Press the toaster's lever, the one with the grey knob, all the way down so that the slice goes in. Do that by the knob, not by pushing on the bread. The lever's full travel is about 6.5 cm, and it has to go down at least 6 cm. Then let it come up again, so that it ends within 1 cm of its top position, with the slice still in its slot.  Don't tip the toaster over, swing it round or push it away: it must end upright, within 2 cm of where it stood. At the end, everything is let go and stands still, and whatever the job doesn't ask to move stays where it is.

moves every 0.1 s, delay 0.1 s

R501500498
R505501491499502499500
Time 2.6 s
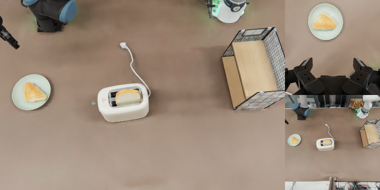C570 R359688375498600498423499563085

R512502480499505497500
R521504467499509495500
R532507455498513493500
R543510443499516491500
R555515434499519489500
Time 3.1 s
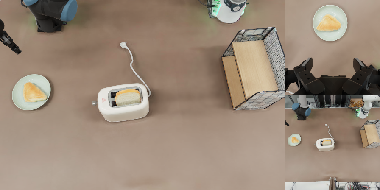C570 R364688368501600497427502568085

R568519428500521488500
R580524425502523486500
R591530425504524486500
R601535428506525485500
R608540434508525485500
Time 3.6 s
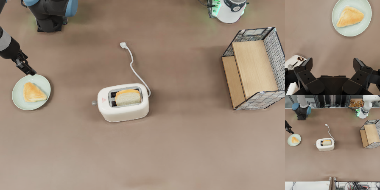C570 R385694348513599496445510583085

R585532453507519489500
R588535459508518489500
R589537466509517490500
R594540470510517490500
R595541475510517491500
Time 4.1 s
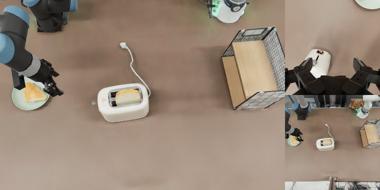C570 R413704333525597500465509593085

R588539481510515492500
R575534487509513493500
R556527492507509495500
R537518496505506497500
R522511498503503498500
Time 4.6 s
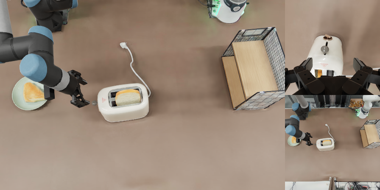C570 R437715328532594505480502598085

R511507500
R506504500
R503503500
R502502501
R501502501
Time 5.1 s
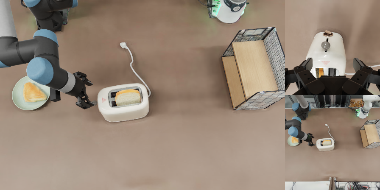C570 R441717327534594506482500598085

hold
hold
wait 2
R498502498500500500460
R497504495500500500460
R495506492500500500460
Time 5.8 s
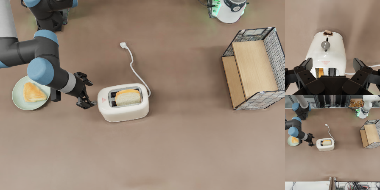C570 R441717327534594506482500598085

R494507489
R493508487500501500460
R493509486500501500460
R493509487500500500460
R494509488500500500460
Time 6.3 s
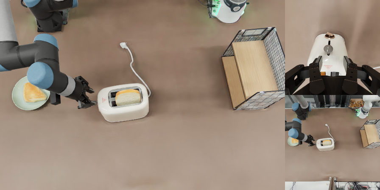C570 R440720325534594507482500598041

R495510491500500500464
R496510493500500500477
R497510495499500500491
R497510496499500500495
R497513497
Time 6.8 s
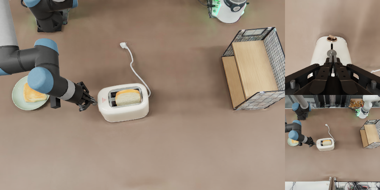C570 R439723323534594507482500598001

R497517498
R497520499
R498522499
R498521499
R498521499
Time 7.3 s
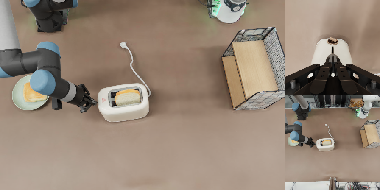C570 R439727322534594506482500598001

R498520500
R498520500
R498519500
R498514500
R498513500
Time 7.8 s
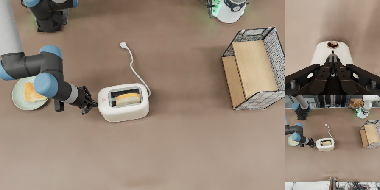C570 R439733322534594506482500598001

R498512500
R498513500
R498513500
R498512500
R498511500
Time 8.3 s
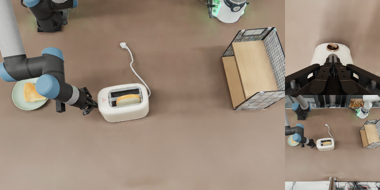C570 R439736322534594506482500598001

R498509500
R498509500
R498508500
R498508500
R498507500
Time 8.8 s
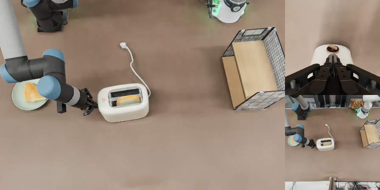C570 R439739322534594506482500598001

R498507500
R498506500
R498506500
R498506500
R498506500
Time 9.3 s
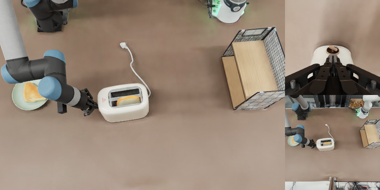C570 R439740322534594506482500598001

R498505500
R498505500
R498505500
R498505500
R498506500
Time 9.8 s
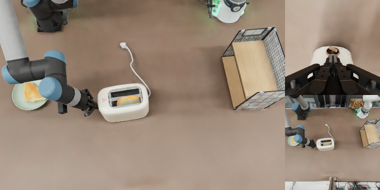C570 R439742322534594506482500598001

R498506500
R498505500
R498504500
R498503500
R498502500
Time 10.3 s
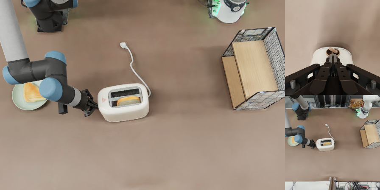C570 R439743322534594506482500598001

R498502500
R498502500
R498502500
R498502500
R498502500
R498502500
R498502500
R498502500
R498502500
R498502500
R498496500
R498490500
R498490500
R498484500
R499480499
R499476499
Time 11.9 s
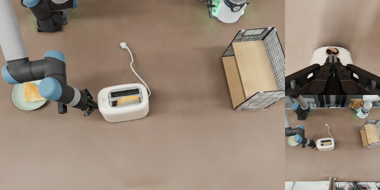C570 R439741323534594506482500598001

R499476499
R499474499
R499473499
R499472499
R499472499
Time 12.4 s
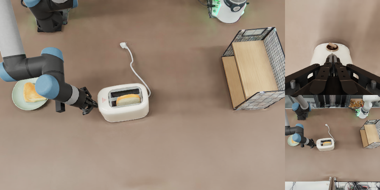C570 R439735323534594507482500598001

R499472499
R498471499
R498471499
R498475498
R497475498500500500540
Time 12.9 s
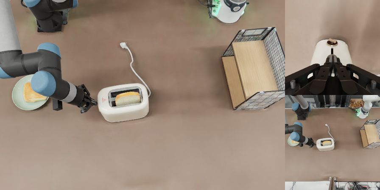C570 R439728323534594507482500598001

R496474498500500500540
R496475498500500500540
R494474498499500500540
R493474498499500500540
R493477498499500500540
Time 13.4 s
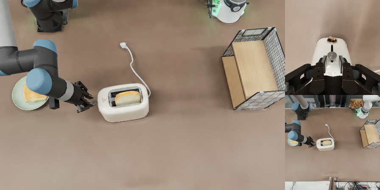C570 R438722322534594507482499598033

R492478498499500500540
R491479498499500500540
R492481498499500500536
R493483498499500500523
R495487498499500500509
